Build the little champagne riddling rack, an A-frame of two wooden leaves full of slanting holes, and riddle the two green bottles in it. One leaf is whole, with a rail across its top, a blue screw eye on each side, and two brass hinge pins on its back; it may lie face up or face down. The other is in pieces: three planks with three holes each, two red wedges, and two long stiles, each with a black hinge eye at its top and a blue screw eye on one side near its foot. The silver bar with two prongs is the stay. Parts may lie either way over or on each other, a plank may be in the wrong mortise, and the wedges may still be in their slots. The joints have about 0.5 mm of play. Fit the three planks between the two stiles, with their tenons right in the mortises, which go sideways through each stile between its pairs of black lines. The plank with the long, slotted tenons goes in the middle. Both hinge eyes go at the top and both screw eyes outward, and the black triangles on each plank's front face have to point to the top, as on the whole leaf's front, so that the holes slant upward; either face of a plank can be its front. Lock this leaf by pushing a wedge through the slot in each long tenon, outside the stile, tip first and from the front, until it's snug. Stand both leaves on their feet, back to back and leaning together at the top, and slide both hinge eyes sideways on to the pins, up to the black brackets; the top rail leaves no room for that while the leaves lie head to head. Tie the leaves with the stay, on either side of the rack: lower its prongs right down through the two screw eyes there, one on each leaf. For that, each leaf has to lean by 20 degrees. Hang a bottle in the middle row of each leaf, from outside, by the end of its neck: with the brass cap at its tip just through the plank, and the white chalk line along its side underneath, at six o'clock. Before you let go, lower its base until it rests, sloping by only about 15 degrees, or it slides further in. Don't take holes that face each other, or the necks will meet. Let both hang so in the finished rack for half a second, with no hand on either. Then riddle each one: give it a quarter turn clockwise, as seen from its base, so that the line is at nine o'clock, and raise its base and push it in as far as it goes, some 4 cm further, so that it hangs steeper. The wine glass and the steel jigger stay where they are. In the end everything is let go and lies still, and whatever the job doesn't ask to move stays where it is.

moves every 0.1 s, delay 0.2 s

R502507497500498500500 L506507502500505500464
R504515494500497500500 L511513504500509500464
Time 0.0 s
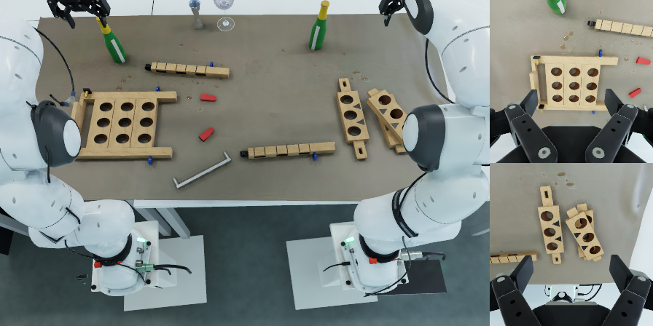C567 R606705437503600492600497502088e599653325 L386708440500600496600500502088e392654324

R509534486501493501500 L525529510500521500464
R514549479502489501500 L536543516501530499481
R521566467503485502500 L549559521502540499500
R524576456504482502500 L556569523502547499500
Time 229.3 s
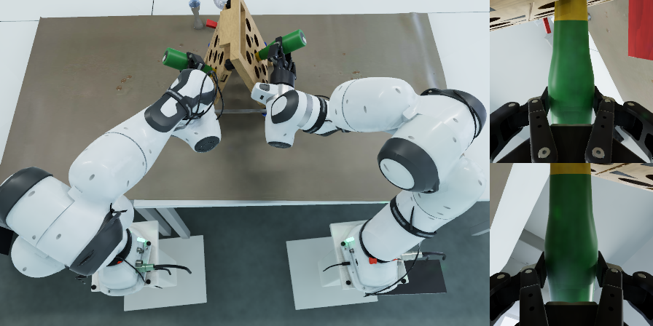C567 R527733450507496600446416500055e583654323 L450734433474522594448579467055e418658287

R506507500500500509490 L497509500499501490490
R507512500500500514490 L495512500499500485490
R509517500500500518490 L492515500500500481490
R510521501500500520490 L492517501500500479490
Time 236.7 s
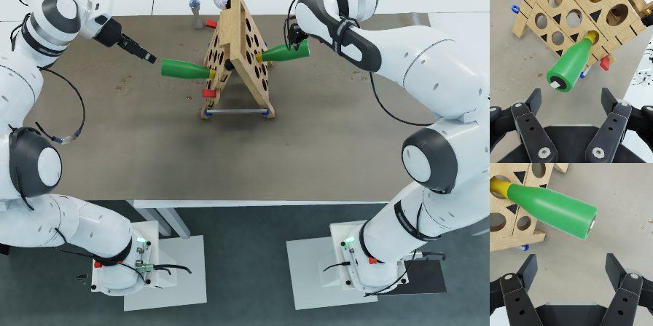C567 R543724437483599503595516526080e596652321 L426724427573568498550444434080e387652312

R515497508474547543500 L499526508489493463500
R515497505469544544500 L503525508493496473500
R515499504465541544500 L505521507496497480500
R514507505461536543500 L507508505499499487500
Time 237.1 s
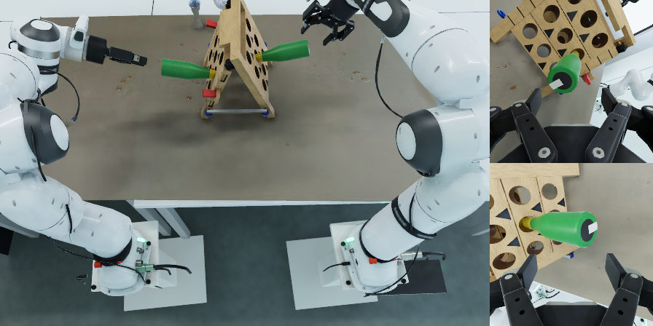C567 R547722442441581497578556474080e596654327 L423733428593536498530420448080e387655324

R514514508459532542500 L507497503501499491500
R512525509462525536500 L506489502502500493500
R511532510466520531500 L505485502503499494500
R507532509474514523500 L505486502503499494500
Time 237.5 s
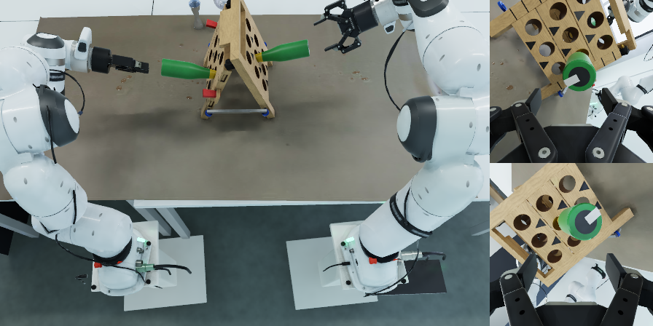C567 R551724443411546497535563431080e597656333 L423739428595530498525416451080e388657332

R505528507481509517500 L505487501503499494500
R503515504487506510500 L505490500502500496500
R502503503492504507500 L504494499501500497500
R501495502495503505500 L503497499
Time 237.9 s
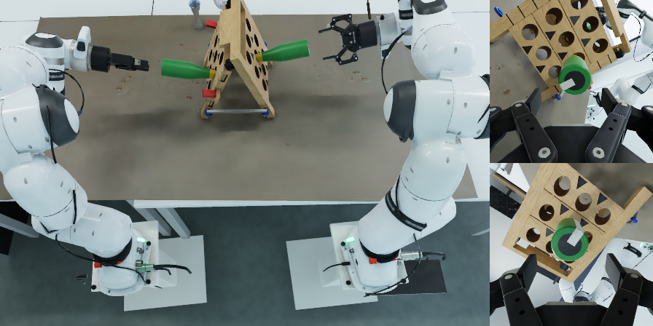C567 R553736445404529498517552416080e595660343 L424736429596526499522416450080e388657332

R502491501496503504500 L503499499
R502492501496503504500 L502500499
R502492502496503504500 L502501499
R503493501497503503500
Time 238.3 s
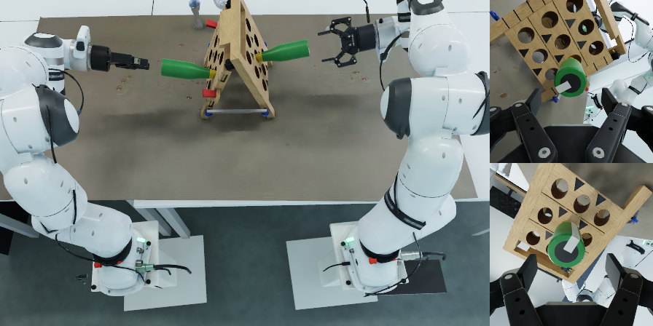C567 R553736445404528499516551415080e594661345 L424735429597525499521416449080e388657332

R502496500498502502500
R501498499
R499499498
R499500498
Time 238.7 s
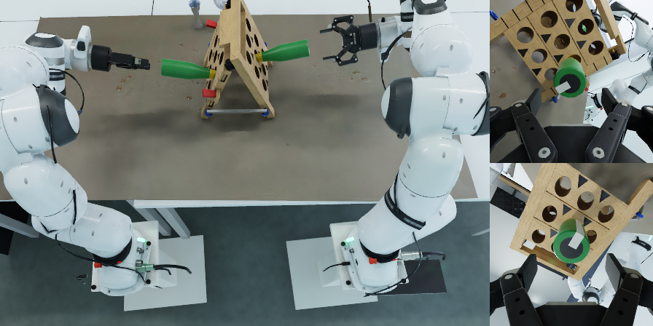C567 R554734446403525500513549414080e595661345 L424735429597525499521416449080e388657332

R499500498
R499500498
R499500498
R499499498
R499499499
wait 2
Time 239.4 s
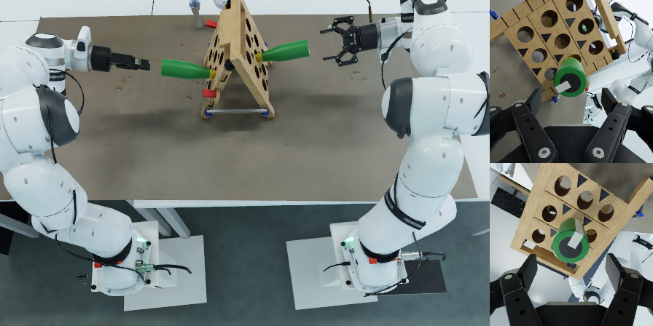C567 R554735446403525500512548413080e595661345 L424736429597525499521416450080e388657332

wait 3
R497502501 L503501500
R494504501 L506502501
R487506501 L512505501501500499500
R482508502501499500500 L518507501501500498500
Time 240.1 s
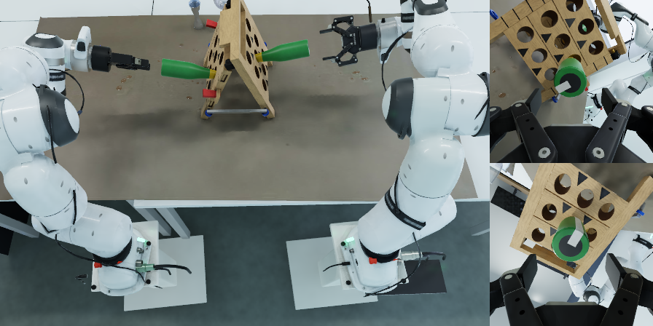C567 R553734445403525500512548413080e595660344 L425736429597525499521416450080e389657332

R478509502 L523509500
R476510503 L526511500
R476512503 L526510500
R476512503 L525509501
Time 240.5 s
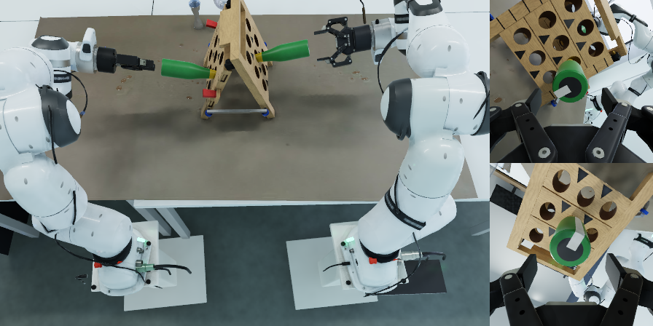C567 R547735445403524499513548413080e594661344 L430737429597523500519416449080e390657332

R479512503 L522507501
R481511503 L520506501
R486509503 L516505500
R490508503 L512504500
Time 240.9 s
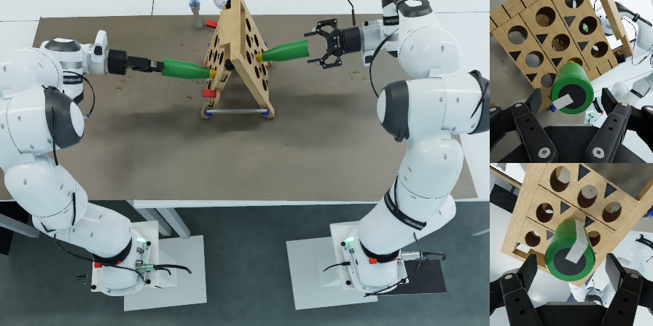C567 R540737445403524499513548413080e592661344 L437739429597523500519416449080e391657332

R495507504 L508502500
R498506504 L504501500
R499506504 L503501500
R499506504 L503501500
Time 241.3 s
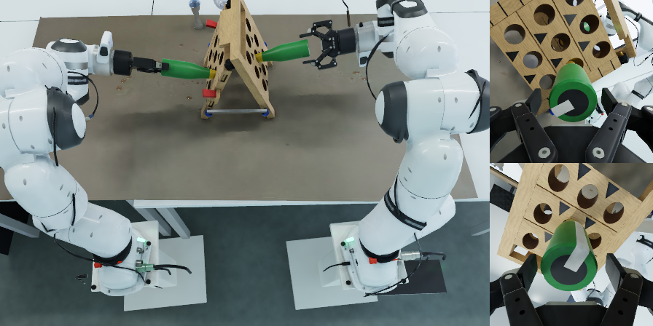C567 R538738445403524499513548413080e591661344 L439740429597523499519416449080e392657332

R499506504 L503501500
R499506503 L502500500
R499505503
R500504502
R500503502
